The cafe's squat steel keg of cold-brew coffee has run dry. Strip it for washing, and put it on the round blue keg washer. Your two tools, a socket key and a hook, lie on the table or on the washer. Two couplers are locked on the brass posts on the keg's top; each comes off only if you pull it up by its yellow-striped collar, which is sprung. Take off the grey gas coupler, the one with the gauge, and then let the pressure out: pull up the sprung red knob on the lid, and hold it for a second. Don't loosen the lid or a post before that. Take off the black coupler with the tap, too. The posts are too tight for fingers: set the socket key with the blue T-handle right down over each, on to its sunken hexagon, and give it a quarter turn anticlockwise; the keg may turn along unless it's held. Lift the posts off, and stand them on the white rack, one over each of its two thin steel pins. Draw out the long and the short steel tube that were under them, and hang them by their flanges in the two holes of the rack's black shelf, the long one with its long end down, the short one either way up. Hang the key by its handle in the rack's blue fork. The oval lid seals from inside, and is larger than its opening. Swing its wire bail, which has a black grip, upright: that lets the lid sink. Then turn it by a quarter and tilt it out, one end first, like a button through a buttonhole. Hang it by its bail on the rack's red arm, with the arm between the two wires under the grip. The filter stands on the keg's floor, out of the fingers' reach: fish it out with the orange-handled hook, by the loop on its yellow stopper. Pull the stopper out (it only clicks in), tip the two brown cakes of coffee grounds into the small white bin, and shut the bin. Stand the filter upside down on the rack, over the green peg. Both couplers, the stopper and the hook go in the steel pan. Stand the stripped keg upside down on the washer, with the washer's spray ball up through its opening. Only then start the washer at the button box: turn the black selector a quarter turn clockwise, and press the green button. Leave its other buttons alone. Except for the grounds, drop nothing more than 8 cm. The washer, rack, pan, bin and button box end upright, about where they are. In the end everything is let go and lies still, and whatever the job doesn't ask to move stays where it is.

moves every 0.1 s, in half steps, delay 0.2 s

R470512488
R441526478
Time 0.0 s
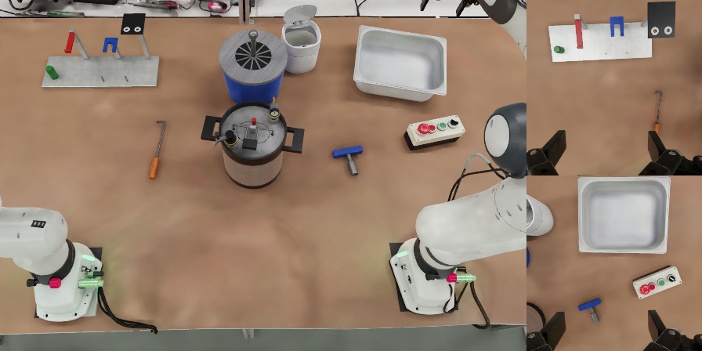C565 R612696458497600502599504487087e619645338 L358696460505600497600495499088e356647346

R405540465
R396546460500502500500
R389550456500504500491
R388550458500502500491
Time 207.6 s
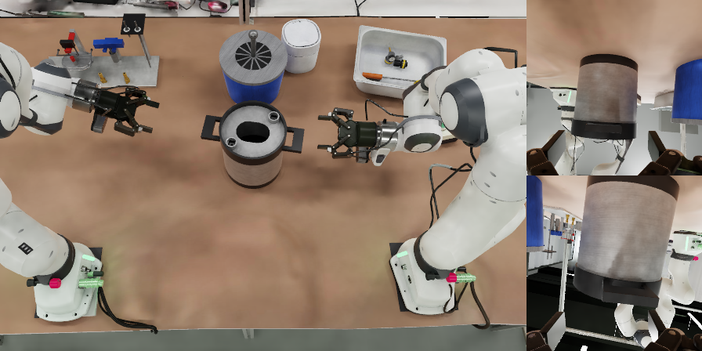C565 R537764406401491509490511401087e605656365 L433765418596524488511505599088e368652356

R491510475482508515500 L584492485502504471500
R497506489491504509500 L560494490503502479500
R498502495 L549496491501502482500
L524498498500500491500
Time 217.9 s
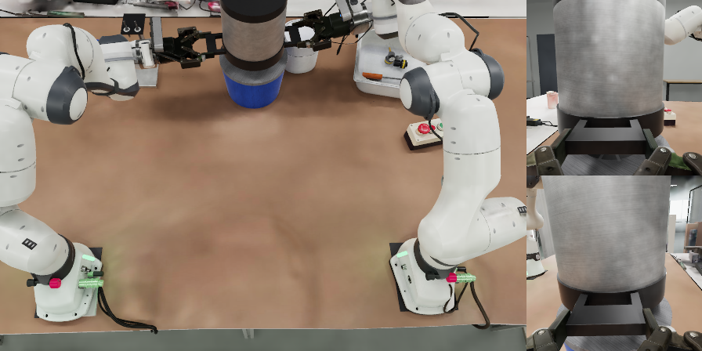C565 R522756492403517482482501598077e604690397 L463755481599498515515499401078e381676381

R498524503 L500522504
R501518503 L500516504
R501516503 L501516503
R501518503 L499516502
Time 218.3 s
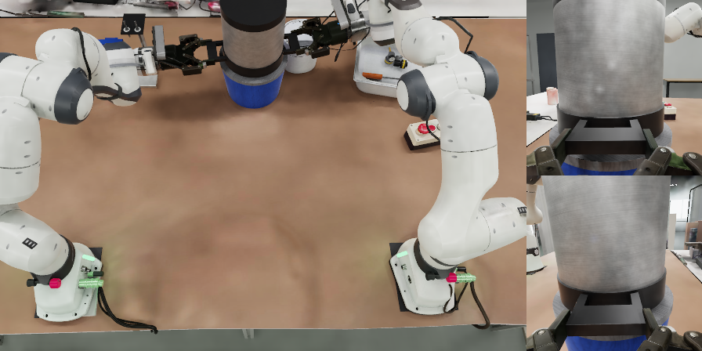C565 R522761492403517482482501598077e604693398 L463760482599498515515500401078e382679383

R498512503502502501514 L498510503498498499514
R498508503501502498510 L498504503498498499511
R498508503501502498510 L498504503497498501511
R500508504501502498506 L497508505497496501505
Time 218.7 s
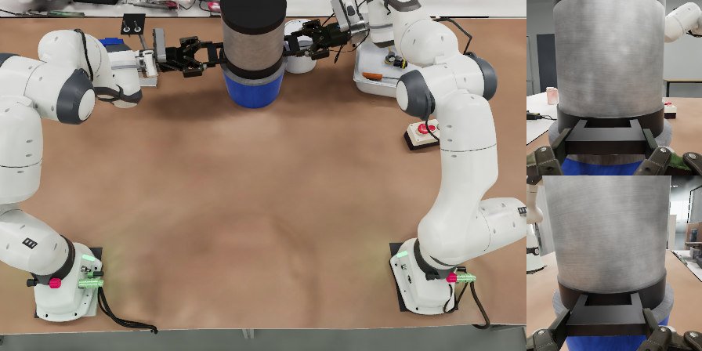C565 R522762491403517482482501598081e604694399 L464761481599496515515500401083e382681384

R503510506 L496512503
R503510506 L496510503
R503508504 L497506501
R502504501 L498502503
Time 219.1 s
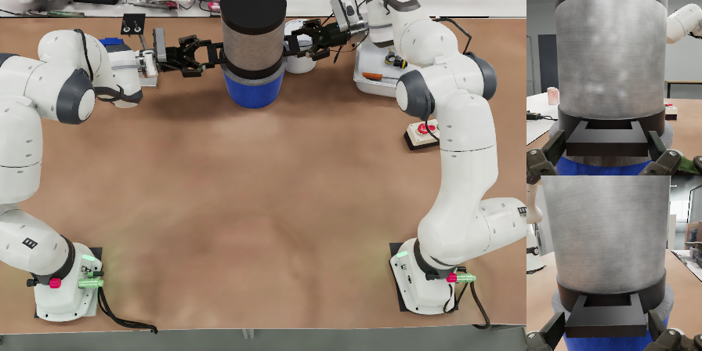C565 R522762492403517482482501598087e604694399 L464762482599497516516499401088e382681384

hold
hold
hold
hold
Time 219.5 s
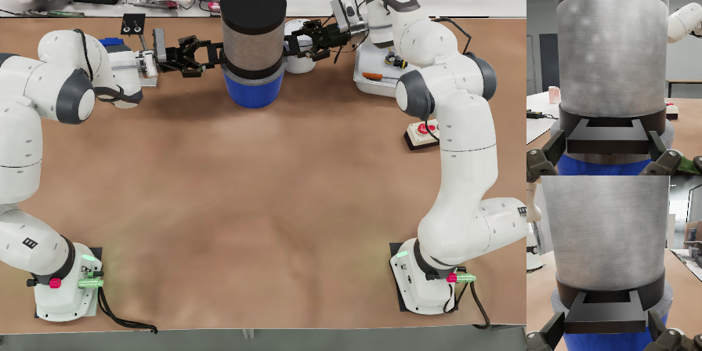C565 R522763492403517483483501598087e605694399 L463762482599497517517499401088e382679383

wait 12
R531494506 L488478498
R560490511 L475454495
R589484501499500497500 L456446476
R591488489498502495500 L450458458
R590494454496508482500 L443478443
R595502429492512473500 L438482438
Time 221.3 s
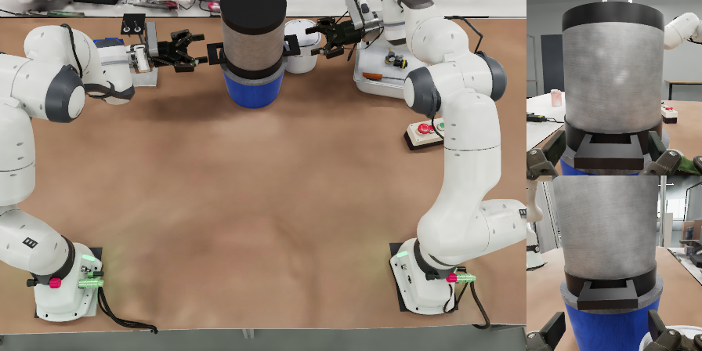C565 R541761492403521485485502599087e610685395 L454752477598497517517499402088e377671378

R599502413491516467500 L430476445
R598502415493516468500 L428468457
R600508419491516467493 L449466506
R602504420491516467493 L473468544
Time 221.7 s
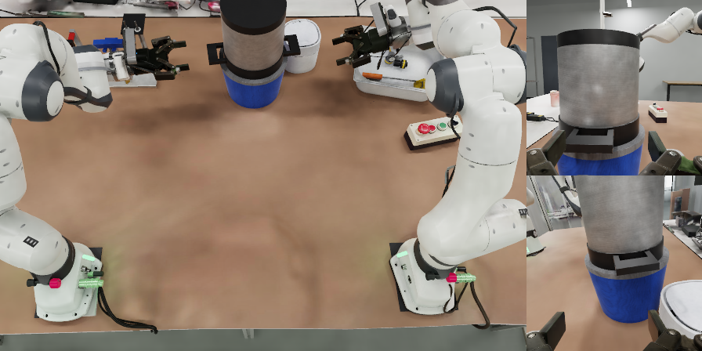C565 R560761478408539493497509600087e613669382 L442748468598497517517499402088e373665374

R605502426492516466469 L498480556
R606502429491516463475 L503490543
R609502432489516462460 L501498519
R611500436489516462462 L499498506
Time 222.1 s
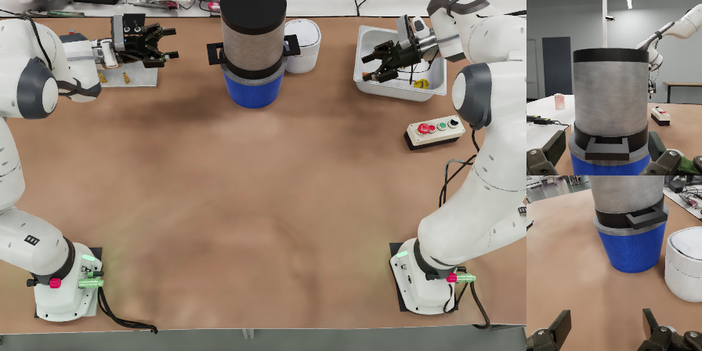C565 R583762463421561501513515598067e618654364 L439743477598497517517499401088e371665374

R616504441489518462464
R618506445490518460474
R620508450488518459484
R623510456488520459493
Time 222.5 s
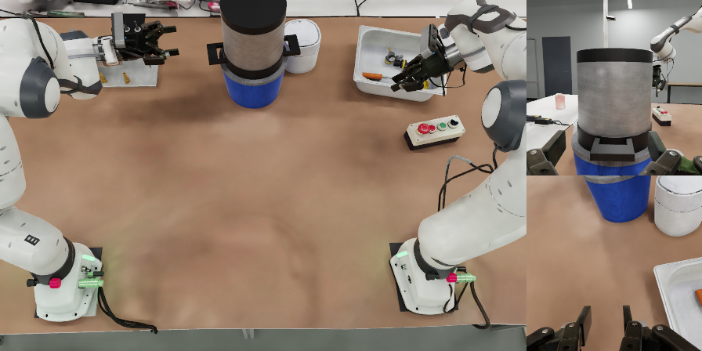C565 R608762451441581505530516594028e623647347 L439743478598497517517499401088e371666375

R625522465489520457500
R625532469488520456500
R616542478488520459500
R611546486490518460500
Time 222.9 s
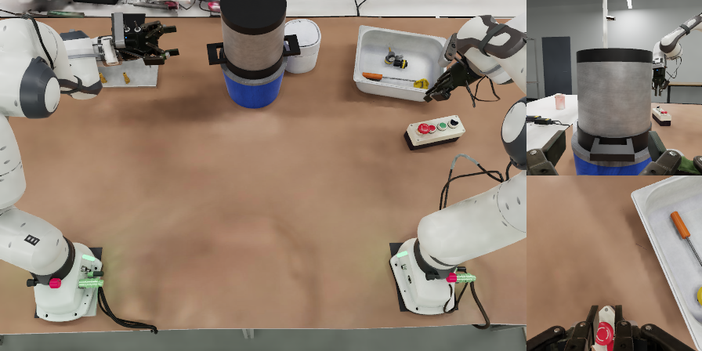C565 R634767442468595505549512587021e627645339 L439743478599497517517499401088e371666375

R596546492492514466500
R581542495492512470500
R560528499496510479500
R548520500495508484500
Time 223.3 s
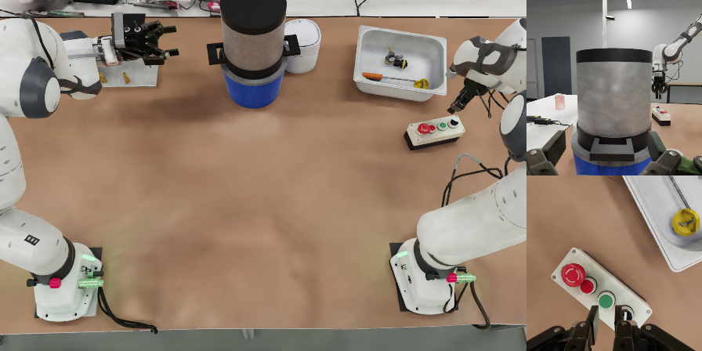C565 R654776439493600501560504580021e627646342 L439743478599497517517499401088e371666375

R524508502498504492500
R510502503
R502498505
hold
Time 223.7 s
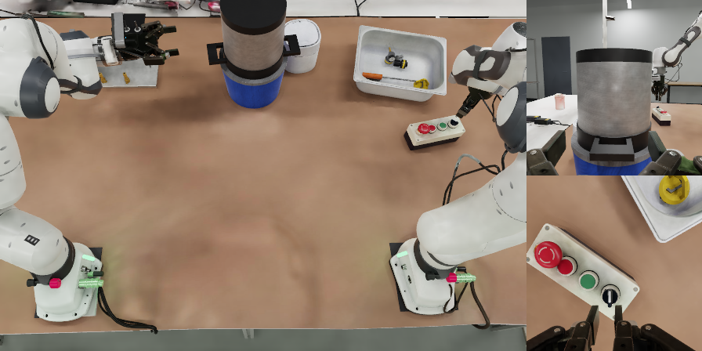C565 R660779439499600499563501578021e627646346 L439743478599497517517499401088e371666375

hold
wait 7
R498516499500504500500
R497532498500506500500
R497544501
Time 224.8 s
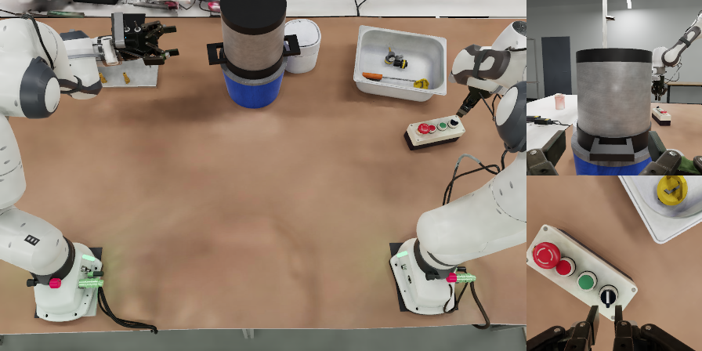C565 R660779439500600499564501577021e627647347 L439743478599497517517499401088e371666375

R499542502
R499534502
R499532502
R499518502
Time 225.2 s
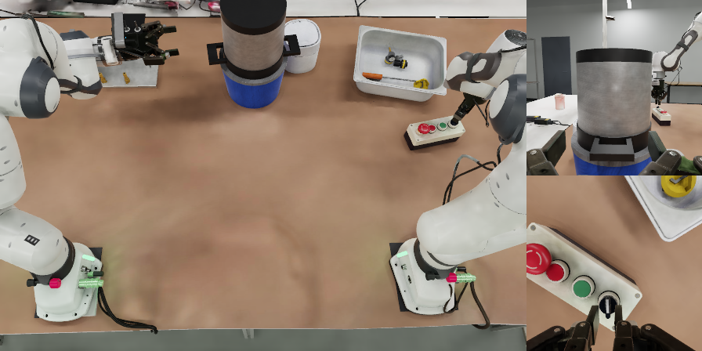C565 R660788439500600499565501576021e626648352 L439743478599497517517499401088e371666375

R499506502
R500496500502500501486
R498496499502500501486
R498498499500500500488
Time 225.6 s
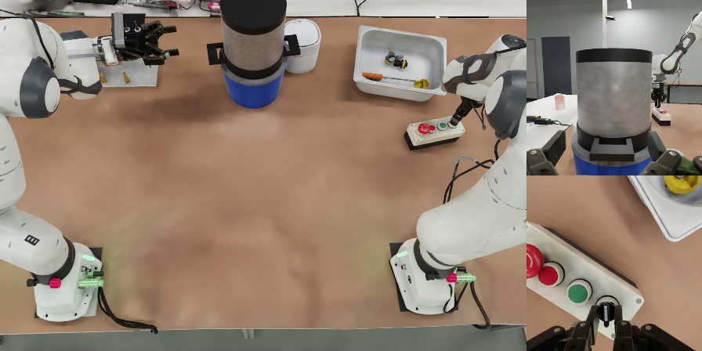C565 R660790439500600499565501576018e626649354 L439743478599497517517499401088e371666375

hold
hold
hold
hold
